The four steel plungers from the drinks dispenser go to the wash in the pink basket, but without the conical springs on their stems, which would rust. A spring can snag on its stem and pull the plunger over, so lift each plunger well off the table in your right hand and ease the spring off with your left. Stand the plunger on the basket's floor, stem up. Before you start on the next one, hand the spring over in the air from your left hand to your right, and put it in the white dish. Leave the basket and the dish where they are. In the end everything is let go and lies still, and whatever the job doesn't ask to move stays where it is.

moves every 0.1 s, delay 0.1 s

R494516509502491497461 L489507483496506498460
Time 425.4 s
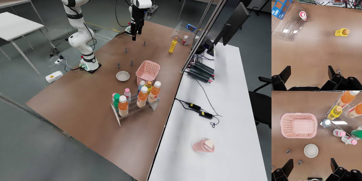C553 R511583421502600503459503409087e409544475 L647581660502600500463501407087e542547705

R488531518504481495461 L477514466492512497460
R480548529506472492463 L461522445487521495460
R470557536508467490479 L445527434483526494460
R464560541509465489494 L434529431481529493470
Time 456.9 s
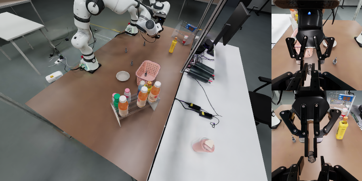C553 R567637539531564571592500460035e434554485 L565629537467557425409500541013e532551684

R498500500500501500473
R499500500500500500481
R500500500500500500481
R500500500500500500481
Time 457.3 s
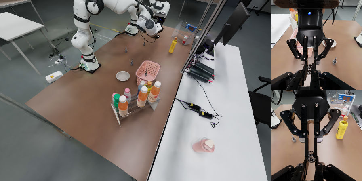C553 R566637539531564571592500460019e434554485 L565629537466557425409500541013e532551684

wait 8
L501500500500499500515
L501500500500499500515
L501500500500499500515
L500500500500500500509
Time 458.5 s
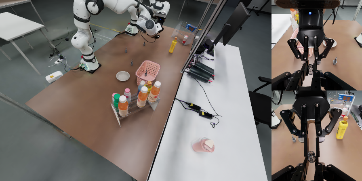C553 R566637539531564571592500460019e433554485 L566629537468558425408500540028e532551684

L497500500
L497500500
L497500500
L497500500
L497500500
L497500500
L497499500
hold
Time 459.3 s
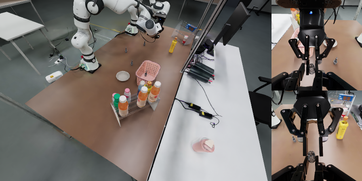C553 R566637539531564571592500460019e433554485 L565629537467557425408500540028e532551684

hold
R495512489
R490523479
R473536461492500504490
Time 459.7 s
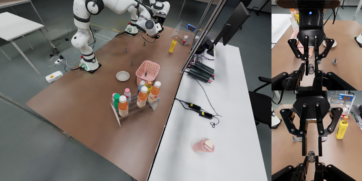C553 R565639538531564571592500460019e433553485 L565629537467557425409500541028e532551684

R457543447484501508490
R442542440476500511490
R433537438471501512490
R428532439468501513490
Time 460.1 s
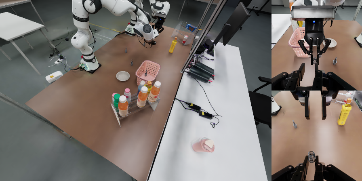C553 R555651524525575561592501461019e430552484 L565629537467557425409500541028e532551684

R427530440467502513490
R427531441467502513490
R429532440468502513490
R431533440471502511490
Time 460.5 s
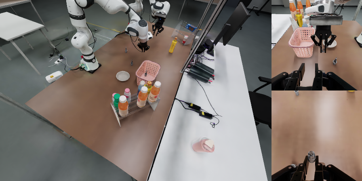C553 R532663503511595530592502461019e418546485 L565628537467557425409500541028e532551684

R433533439475502509490
R434533439480501506490
R434532439484501504490
R433531438487501503490
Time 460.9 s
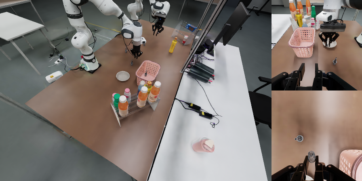C553 R515673488502599511592502460019e411544485 L565628537467557425409500541028e532551684

R433530438488501502490
R434529438488500502490
R436528440488500502490
R444533448489499502490
